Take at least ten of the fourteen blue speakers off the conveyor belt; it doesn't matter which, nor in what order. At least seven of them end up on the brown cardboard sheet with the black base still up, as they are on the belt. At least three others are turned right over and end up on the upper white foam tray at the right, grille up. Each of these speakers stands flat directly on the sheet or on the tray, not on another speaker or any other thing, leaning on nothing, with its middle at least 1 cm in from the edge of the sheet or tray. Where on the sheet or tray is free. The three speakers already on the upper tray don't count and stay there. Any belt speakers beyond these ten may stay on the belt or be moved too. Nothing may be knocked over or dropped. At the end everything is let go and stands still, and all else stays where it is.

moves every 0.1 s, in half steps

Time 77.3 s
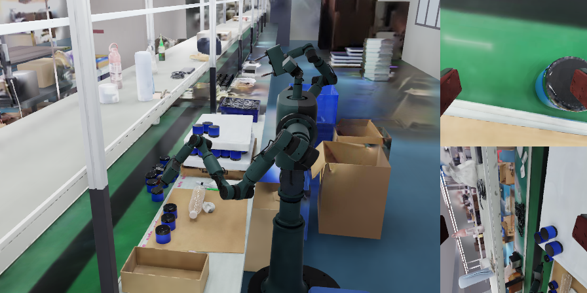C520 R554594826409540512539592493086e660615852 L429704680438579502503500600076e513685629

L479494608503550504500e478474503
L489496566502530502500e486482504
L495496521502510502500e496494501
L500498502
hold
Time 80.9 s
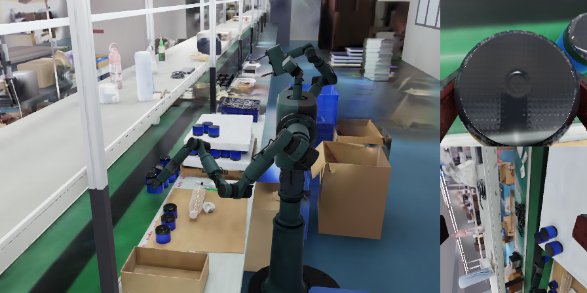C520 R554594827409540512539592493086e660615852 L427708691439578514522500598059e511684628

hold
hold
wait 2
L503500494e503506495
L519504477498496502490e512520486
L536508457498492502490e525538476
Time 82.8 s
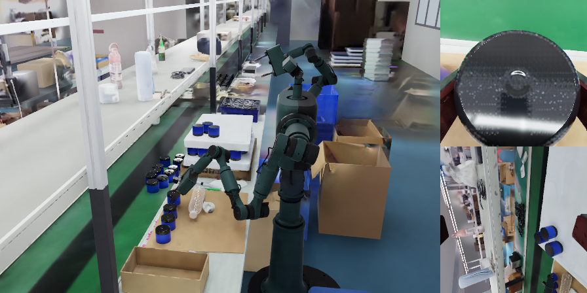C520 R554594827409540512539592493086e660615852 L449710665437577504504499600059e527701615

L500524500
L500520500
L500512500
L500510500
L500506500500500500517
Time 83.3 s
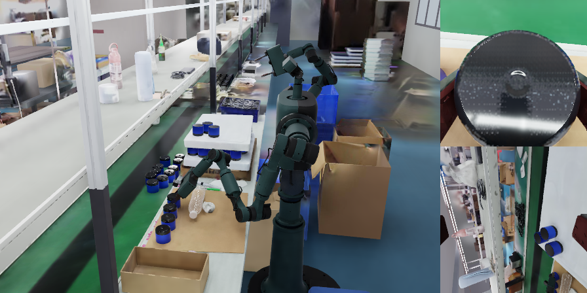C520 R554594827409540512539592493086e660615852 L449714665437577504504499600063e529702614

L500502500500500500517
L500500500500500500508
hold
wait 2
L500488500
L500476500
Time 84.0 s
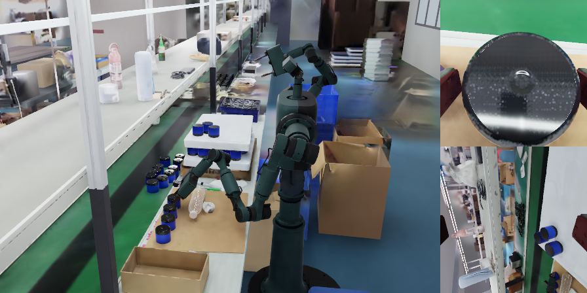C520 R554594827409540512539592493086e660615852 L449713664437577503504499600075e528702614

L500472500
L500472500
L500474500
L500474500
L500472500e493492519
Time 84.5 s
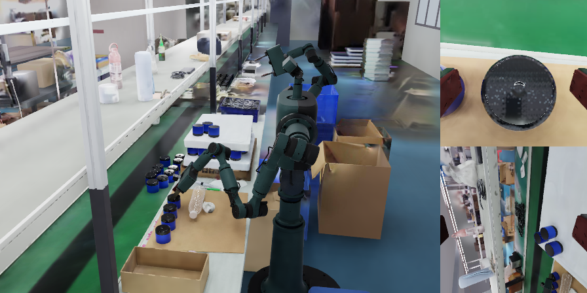C520 R554594827409540512539592493086e660615852 L449706664437577503504499600075e525700617

L498472502e493490521
L500472502
L500474500
L498486500
hold
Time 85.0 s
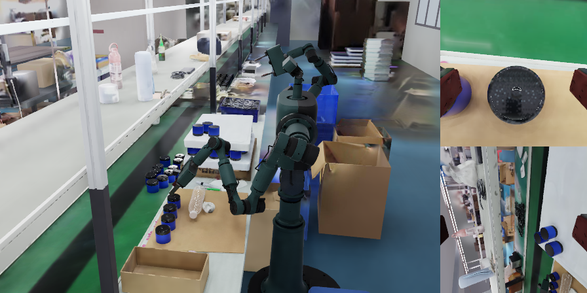C520 R554594827409540512539592493086e660615852 L449700664436577503504499600075e523697620

hold
hold
L497502506498504498500e498498502
L489506522494514499500e490492503
L477512541490526497500e480484503
L470518557487536494500e470476504
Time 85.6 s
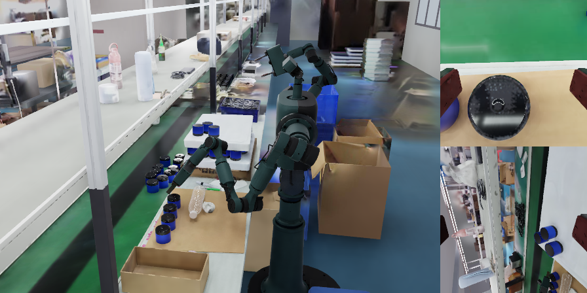C520 R554594827409540512539592493086e660615852 L445703671439579508519505598075e520695621

L463522568485544494500e465468507
L462526576485550492500e461462507
L462528578488552489500e457454508
L462528576493552491500e457450508
L464524574497552490500e457446508
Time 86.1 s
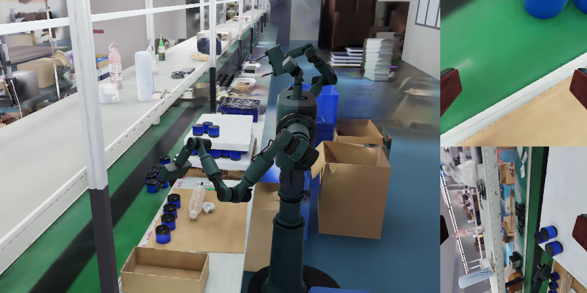C520 R554594827409540512539592493086e660615852 L435711692455585525565512575075e509683623

L463516568501548492500e457440510
L464506562507542493500e461440507
L465496553511536494500e465440507
L464486545516530498500e469444506
L465480537516522500500e475448506
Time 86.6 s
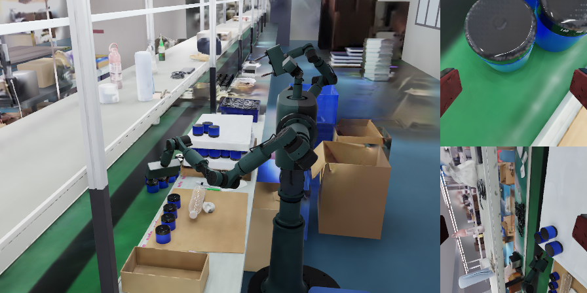C520 R554594827409540512539592493086e660615852 L426712707471584546588504548075e500668625

L466476529516516500500e478454505
L469476523514512502500e484460504
L476478515510506503500e488472502
L487486506506502501500e494486499
L494494501e498496498
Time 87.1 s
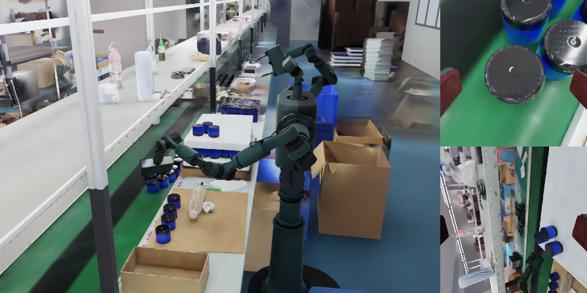C520 R554594827409540512539592493086e660615852 L420707711475579556591500541075e496660626

hold
hold
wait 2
L501512504500506500493
L499522506500510500493
L499524504
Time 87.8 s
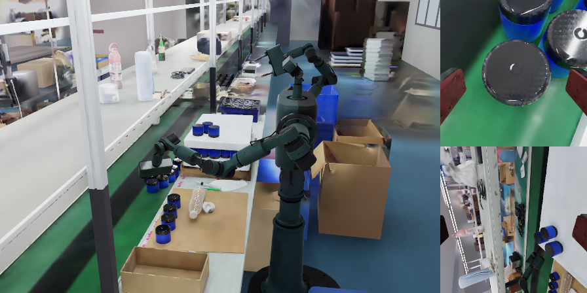C520 R554594827409540512539592493086e660615852 L420711711477579557593501537069e496659627

L500524502
L500528500
L500528500
L500528500
L502520500
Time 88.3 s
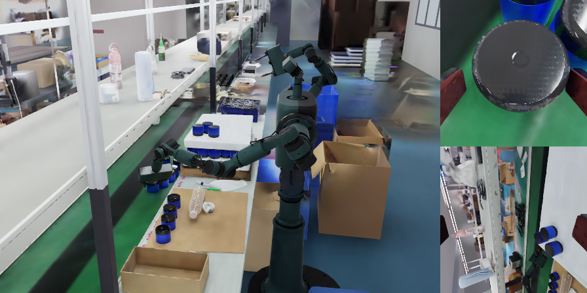C520 R554594827409540512539592493086e660615852 L419717711477578557593501537069e497659629

L497512510
L493510521
L496502517500500500475
L499494506502500500475
L500498500500500500486
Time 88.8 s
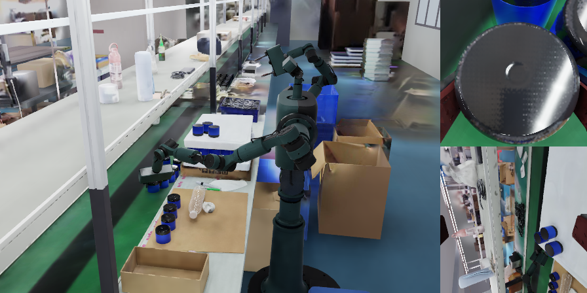C520 R554594827409540512539592493086e660615852 L419719715477578558593500537059e497655633

L500500500500500500486
L500500500500500500486
L500488500
L500476500
L500474500
L498474500
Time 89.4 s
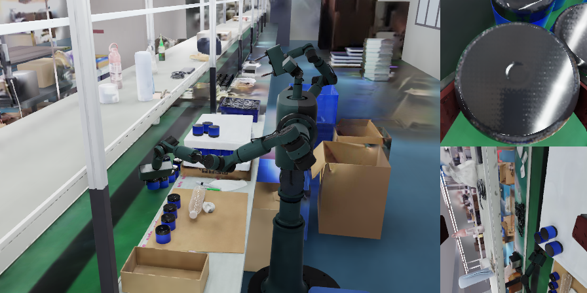C520 R554594827409540512539592493086e660615852 L419714715478578558593500536059e497655632

L498472498
L500474500
L500474500
L500474498
L498472498
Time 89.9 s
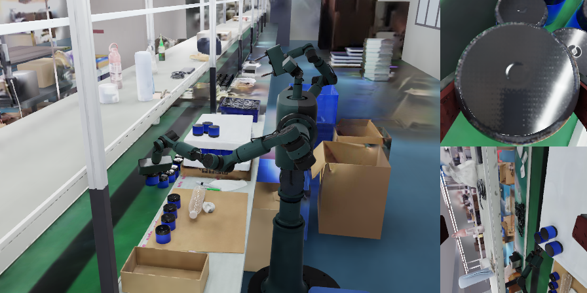C520 R554594827409540512539592493086e660615852 L419707715478578558593500536059e496654631

L498472500
L500472500
L500474500
L498488500
L500496500
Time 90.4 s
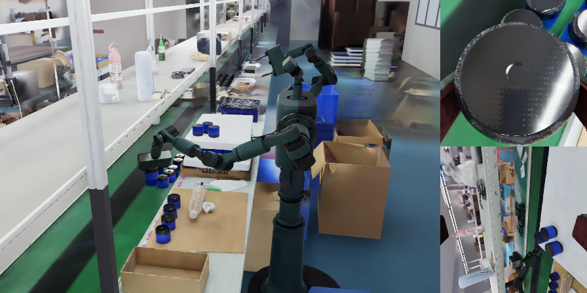C520 R554594827409540512539592493086e660615852 L419702714477578558593500536059e495651631

hold
hold
hold
hold
L499498504502498500490e500504498
L500490518508496501490e501514496
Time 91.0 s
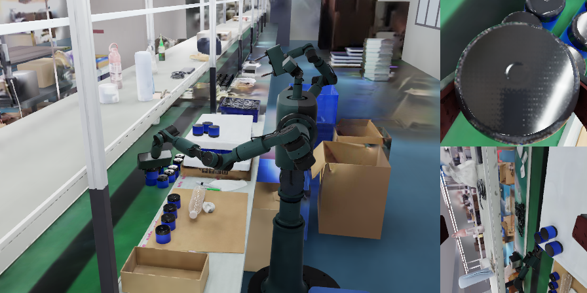C520 R554594827409540512539592493086e660615852 L419700716476577559593500538059e495653630

L503478538518492501490e505526493
L510468555526488500490e509536491
L521458566534488499490e511544488
L535444574542488496490e514552486
L549430576547488489490e518554487
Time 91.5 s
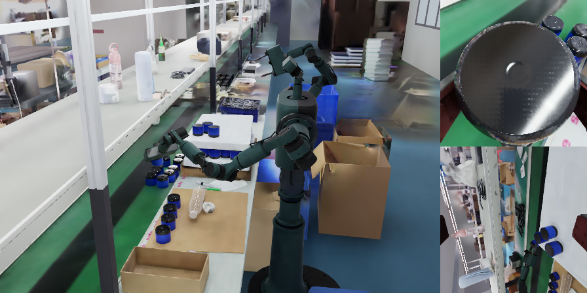C520 R554594827409540512539592493086e660615852 L424687733470556578587484546059e498663627

L567416575553492487490e522558487
L586402569558494482490e528564482
L600392555561498475490e532564481
L612384539563504471490e534562481
L620380520562508467490e536558481
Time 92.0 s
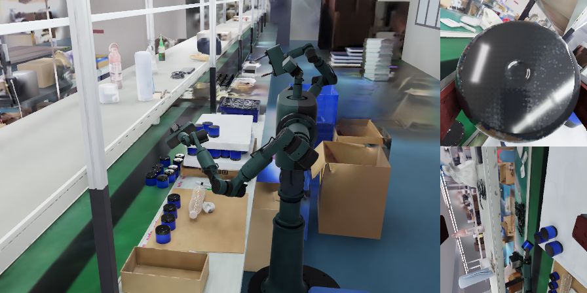C520 R554594827409540512539592493086e660615852 L450656748475510596577442526059e506679623

L621380499560512465490e538556483
L614382480556516466490e538550483
L604390465552518469490e536544485
L589404457545518472490e532538485
L571424458535516475490e527528488
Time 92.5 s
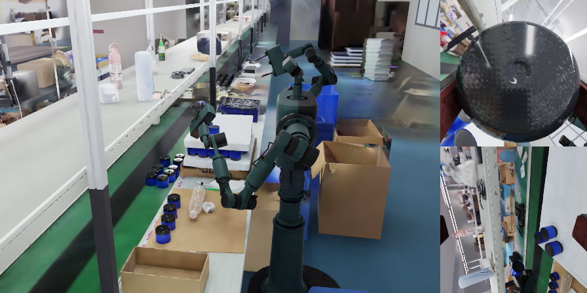C520 R554594827409540512539592493086e660615852 L478625740487468594556419480059e515691619

L550446465526512482490e519520491
L527470478515506490490e511512494
L509490493506502497490e504504499
hold
hold
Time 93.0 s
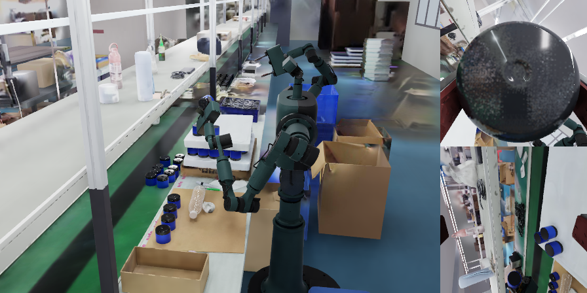C520 R554594827409540512539592493086e660614852 L484620737489459591550419469059e517693618

hold
hold
R498498498e502494498
R489490493496504501500e505476489
R476480487494506499500e505450477
R463474481492506497500e502428467
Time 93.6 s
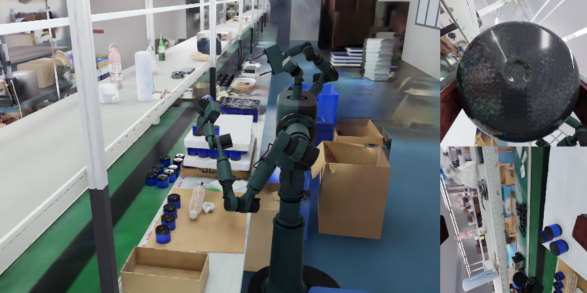C520 R551592825410541513540591490086e661610849 L484620737489459591550419469059e517693618

R448470471490508497500e494408458
R432468459492508497500e483390450
R416474447491506495500e466378442
R400486431491504493500e445370437
R389500412491500491500e422372434
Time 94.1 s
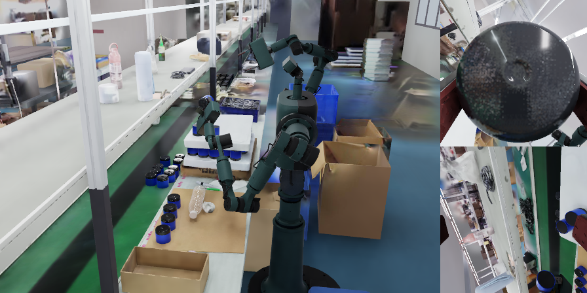C520 R528585810412546514542588477086e650577834 L484620737489459591550419469059e517693618

R380520395490494489500e402378433
R379542384488490488500e386392433
R383564371486486484500e371408431
R396582363485484482500e364424434
R414594362485484480500e364444438
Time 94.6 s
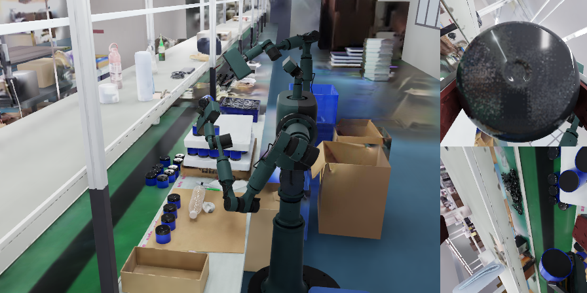C520 R498599776418558497556578471086e619551816 L484620737489459591550419469059e517693618

R435600368483484478500e373464443
R455596379483484480500e388480451
R472584397486486484500e408490460
R484562426490492487500e433496471
R492536459495496491500e461500481
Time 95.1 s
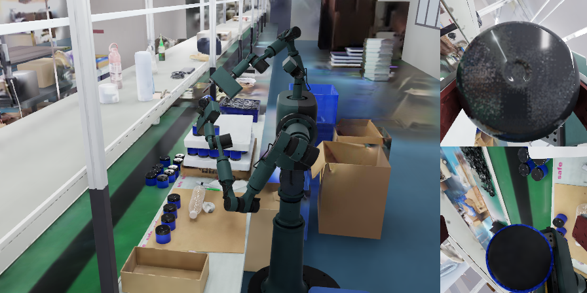C520 R489620749429568481570564469086e595546805 L484620737489459591550419469059e517693618

R498512484e487500494
R499502496
R500500500
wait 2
R498500488
R495500477
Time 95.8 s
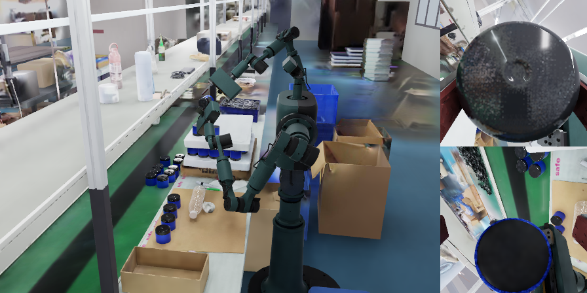C520 R488621747430568480571563469086e593546804 L484620737489459591550419469059e517693618

R496500482
R494502483
R489502479
R489502477
R491502479 Le510506511
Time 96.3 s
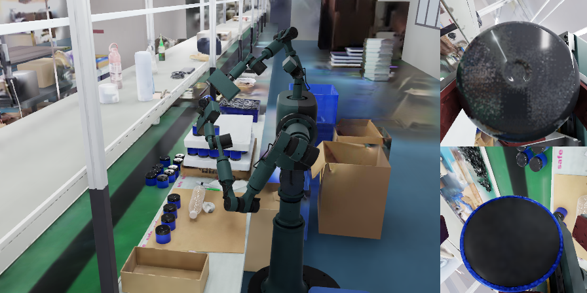C520 R486621740430568479571563469086e589546798 L484620737489460591550419470059e517693618

R492502483 Le512506512
R492500487
R495500491
R497502490
R497502494500500500460
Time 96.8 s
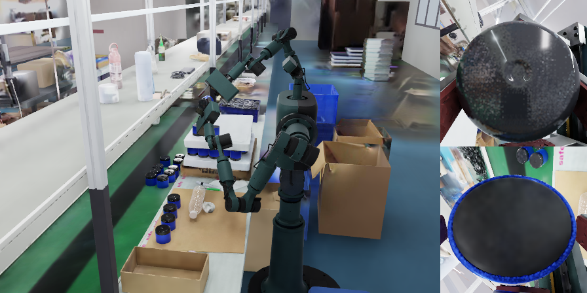C520 R484621737430568479571563469079e587546796 L484620737489460591550419470059e518694619

R500500500500500500460
R500500502500500500473
R500500500500500500486
R500500500500500500486
R500500500500500500486
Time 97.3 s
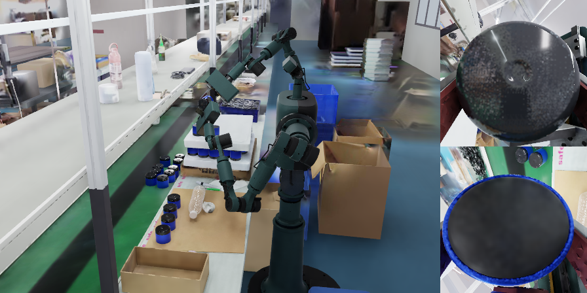C520 R484621737430568479571563469059e587546795 L484620737489460591550419470059e519694619

L500500500500500500526
L500500500498500500526
L500500500500500500514
hold
hold
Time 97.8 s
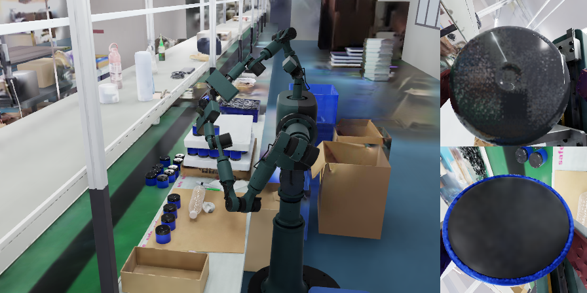C520 R484621737430568479571563469059e587546796 L484619736489459590550419469084e519694619

hold
R503492508 L497494492
R508484515 L492486485
R509480519 L489484481
R509480519 L491484481
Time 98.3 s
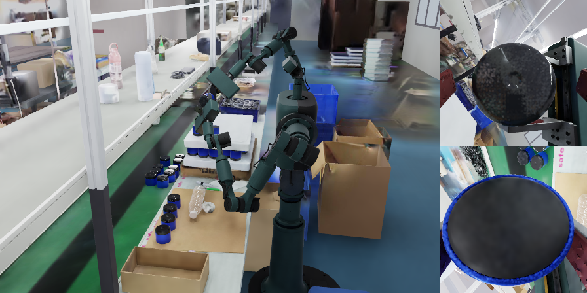C520 R485618740430568479571563469059e589546800 L483617734489459591550419469084e517693618

R509482519 L492486483
R506490511 L494490489
R502496502 L497498496
hold
hold
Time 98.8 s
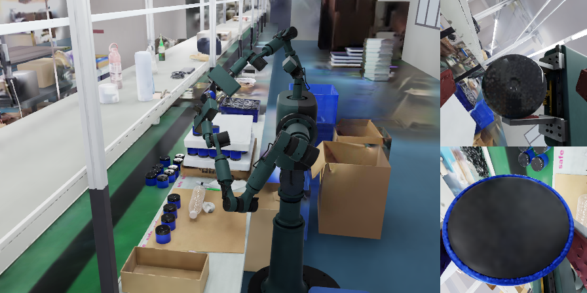C520 R486616742430568479571563469059e589546802 L482616732489459591550419470084e516693616

hold
R503530522512500496490e497500494
R519604580542502486490e486500474
R546674659579504471490e473502449
R584692725605502459490e462508433
R619656764616498450490e459512425
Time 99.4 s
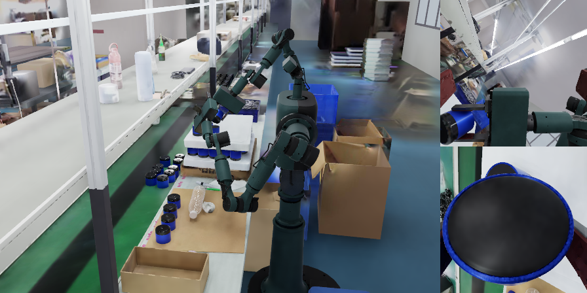C520 R501652782449581531586551508059e584548792 L482616732489459591550419469084e516693616

R638592766613496444490e461518425
R633528730600496448490e466520430
R608488669577498457490e474518445
R568480594545500474490e485512468
R525490533517500490490e494504489
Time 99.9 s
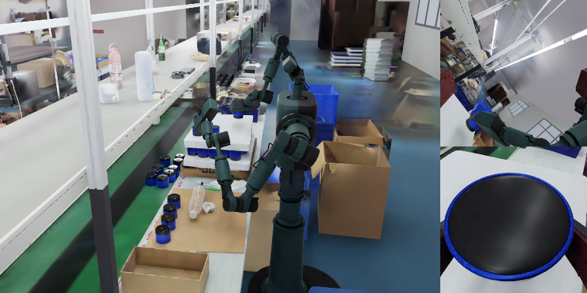C520 R528657827475555580596501529059e577552777 L482616732489459591550419469084e516693616

R503498506
hold
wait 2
R500512500
R500524500
R500528500
